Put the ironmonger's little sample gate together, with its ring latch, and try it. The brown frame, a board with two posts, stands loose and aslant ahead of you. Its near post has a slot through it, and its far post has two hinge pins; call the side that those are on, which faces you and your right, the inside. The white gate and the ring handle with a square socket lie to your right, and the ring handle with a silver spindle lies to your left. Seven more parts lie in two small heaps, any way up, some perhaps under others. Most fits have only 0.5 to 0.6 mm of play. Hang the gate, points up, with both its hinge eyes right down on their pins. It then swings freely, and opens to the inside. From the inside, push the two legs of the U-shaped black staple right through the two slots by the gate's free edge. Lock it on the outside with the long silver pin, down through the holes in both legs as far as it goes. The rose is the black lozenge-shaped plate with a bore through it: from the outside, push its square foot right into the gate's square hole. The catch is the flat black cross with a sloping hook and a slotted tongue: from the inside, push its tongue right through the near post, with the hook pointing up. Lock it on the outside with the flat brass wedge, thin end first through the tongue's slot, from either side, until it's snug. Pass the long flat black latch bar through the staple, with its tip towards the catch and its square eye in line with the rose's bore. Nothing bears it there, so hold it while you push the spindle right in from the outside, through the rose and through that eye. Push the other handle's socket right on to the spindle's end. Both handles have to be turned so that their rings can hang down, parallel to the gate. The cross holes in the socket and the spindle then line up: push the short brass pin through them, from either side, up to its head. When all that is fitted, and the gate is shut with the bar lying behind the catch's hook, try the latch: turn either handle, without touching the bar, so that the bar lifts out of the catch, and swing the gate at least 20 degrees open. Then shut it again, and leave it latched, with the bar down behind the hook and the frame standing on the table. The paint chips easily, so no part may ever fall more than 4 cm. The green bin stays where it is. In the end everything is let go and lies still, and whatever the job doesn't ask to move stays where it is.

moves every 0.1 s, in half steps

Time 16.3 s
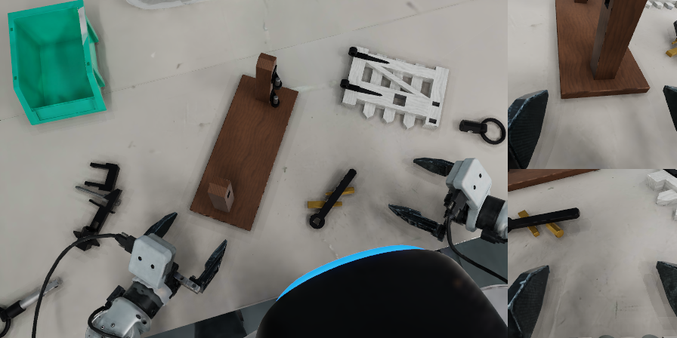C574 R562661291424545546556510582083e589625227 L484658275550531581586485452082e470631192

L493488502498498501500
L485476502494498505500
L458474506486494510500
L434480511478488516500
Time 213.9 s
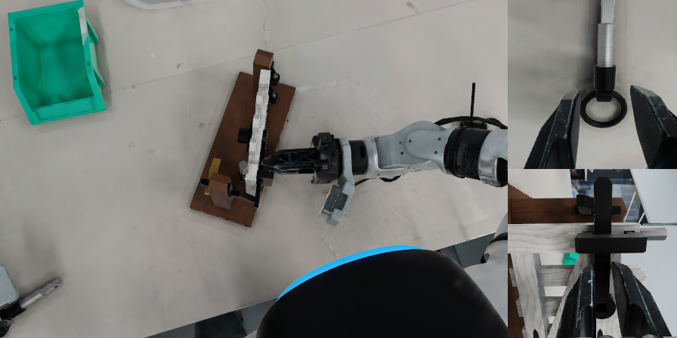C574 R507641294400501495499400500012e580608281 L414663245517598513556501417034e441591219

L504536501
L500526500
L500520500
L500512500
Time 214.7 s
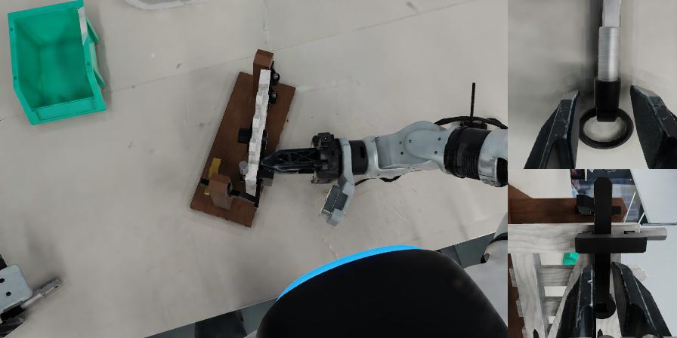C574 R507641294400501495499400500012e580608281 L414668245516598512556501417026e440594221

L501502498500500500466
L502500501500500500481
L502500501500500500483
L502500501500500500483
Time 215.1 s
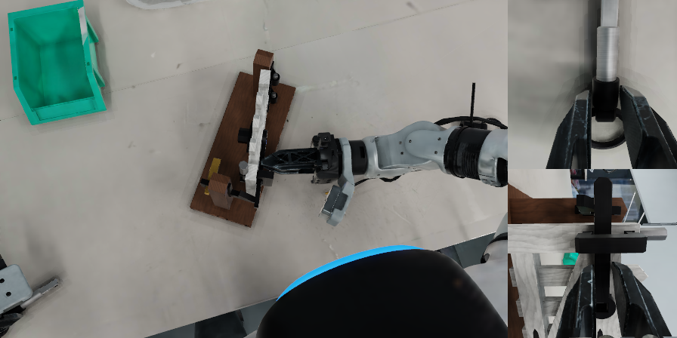C574 R507641294400501495499400500012e580608281 L414668245516598512557501418018e440594221

L500500500500502500483
hold
hold
hold
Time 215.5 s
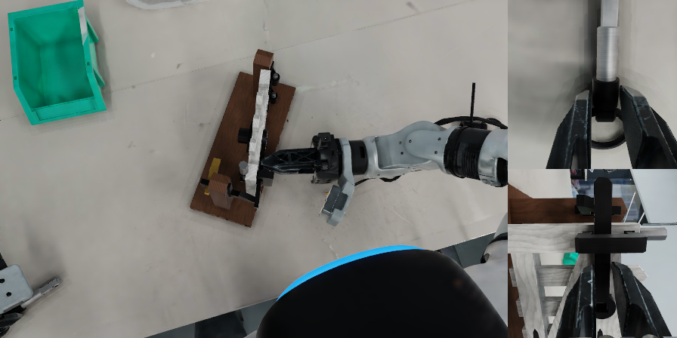C574 R507641294400501495499400500012e580608281 L414668245516598512556501417018e440593221

hold
L500496500
L500490500
L500482500
L498474499
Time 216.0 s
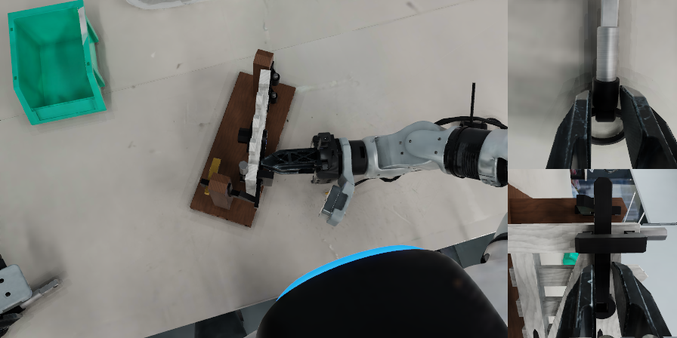C574 R507641294400501495499400500012e580608281 L414666245516598511556500417018e440592221

L498470499
L499468502
L501478504
L501488504
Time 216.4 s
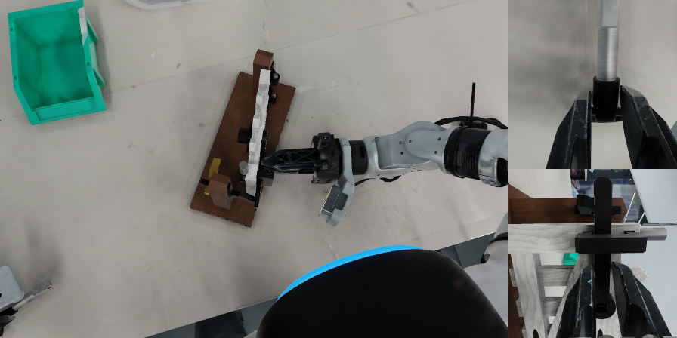C574 R507641295400501495499400500012e580608281 L414662244516598511556500417018e441590219

L501496504
L499494504
L496494505
L498494506
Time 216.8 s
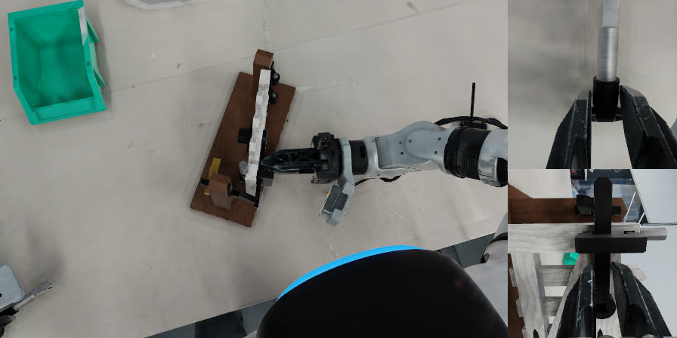C574 R507641295400501495499400500012e580608281 L414662245516598511556500417018e441590219

L497496503
L499498504
hold
hold
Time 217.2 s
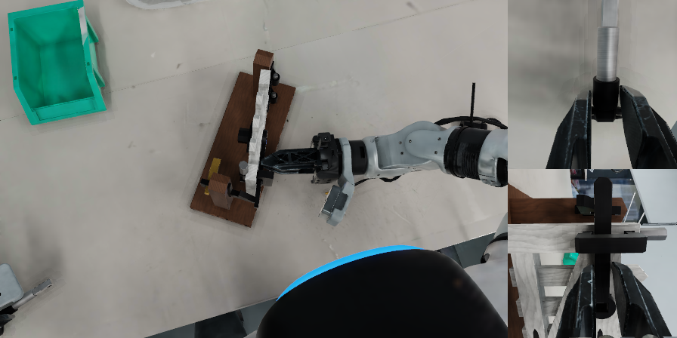C574 R507641295400501495499400500012e580608281 L414662245516598512556501417018e441589219

L509488511500502500490
L519476520500506500490
L542466542500514500490
L560462558498522499490
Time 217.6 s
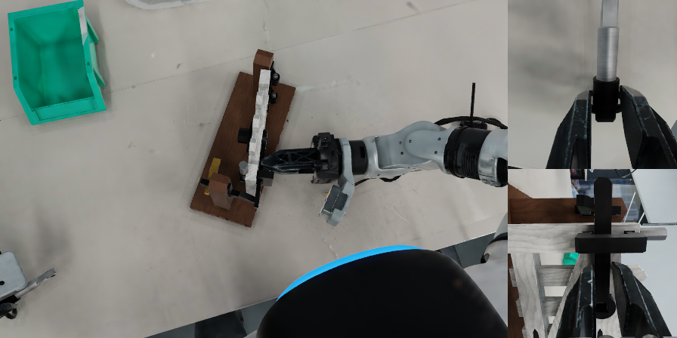C574 R507641295400501495499400500012e580608281 L418657251516598512552502415018e441587218

L577454576499528498490
L585448584499530498490
L592448590500532500490
L594452595500534500490
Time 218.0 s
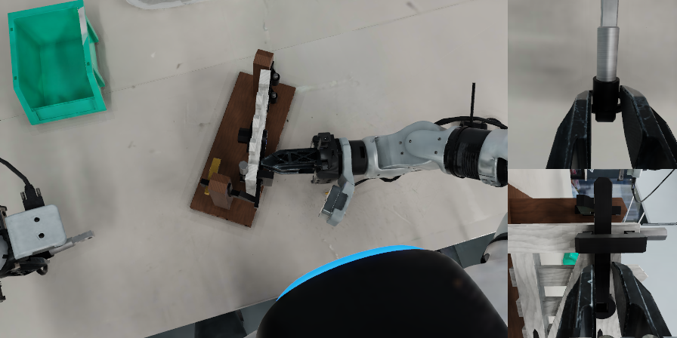C574 R507641295400501495499400500012e580608281 L433648266520598509536502407018e442585221

L596460598500534500490
L595466602502534501490
L595478602502534501490
L592484603504532499490
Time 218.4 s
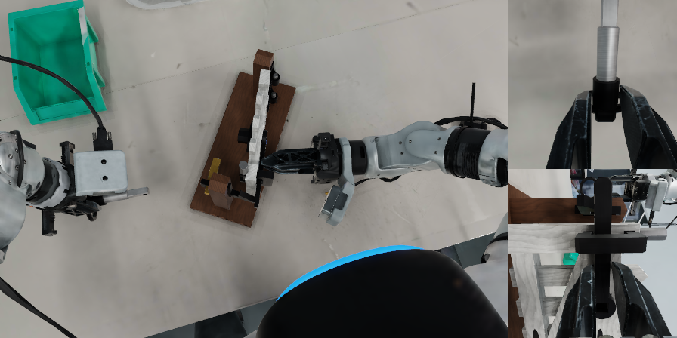C574 R507641295400501495499400500012e580608281 L451644284523597504515500401018e443587236

L590494604504530499490
L587498606506530500490
L578498595506528500490
L567496583508524500490
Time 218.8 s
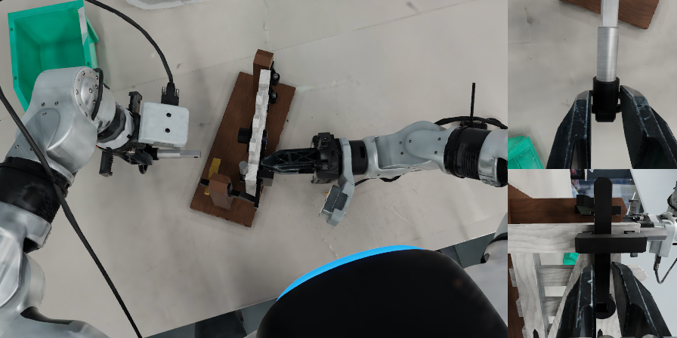C574 R507641295400501495499400500012e580608281 L467646300524597499497500400018e451590254

L554492564508518500490
L547490552506514500490
L541488531506510500490
L538486518506506500490
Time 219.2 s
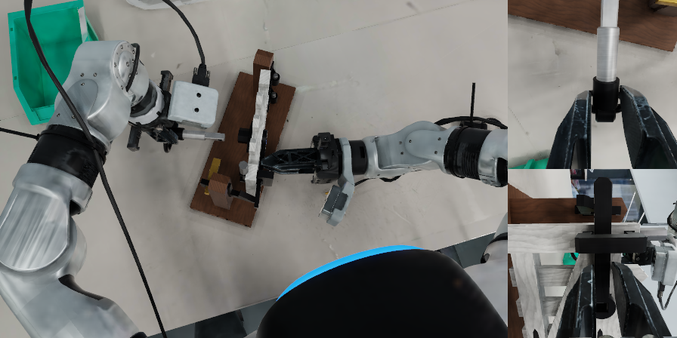C574 R507641295400501495499400500012e580608281 L474647307524597499491501400018e457592261

L526486510506504502490
L520488508504506501490
L516488509504506501490
L512486508504504499490
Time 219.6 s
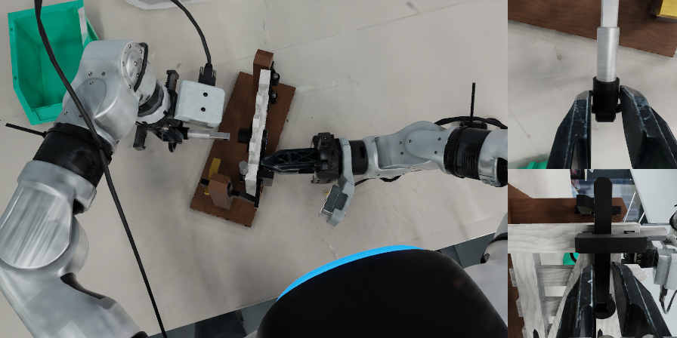C574 R507641295400501495499400500012e580608281 L476647307524597499490501400018e458592262

L512486508504504499490
L512486508506504500490
L508490507
L507494504
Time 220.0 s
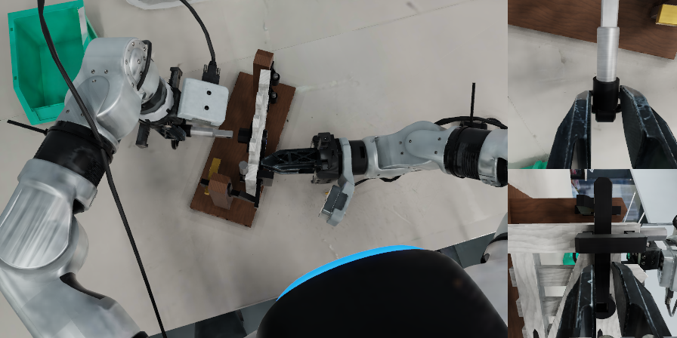C574 R507641295400501495499400500012e580608281 L477645308524597500489503401018e458591262

L501498502
hold
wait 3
L504500499
L509502498504500501490
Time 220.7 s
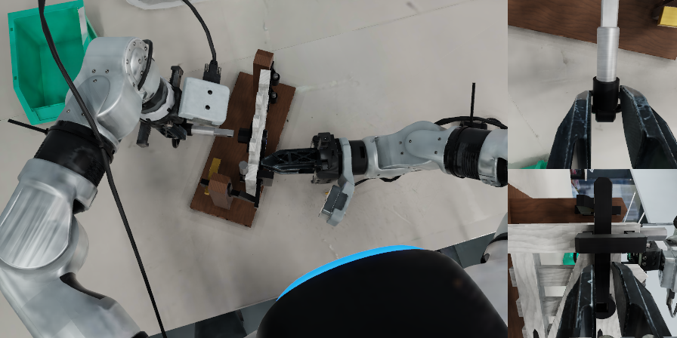C574 R507641295400501495499400500012e580608281 L478645308524597501489504401018e458591262

L507502498
L505502497
L504500499
hold
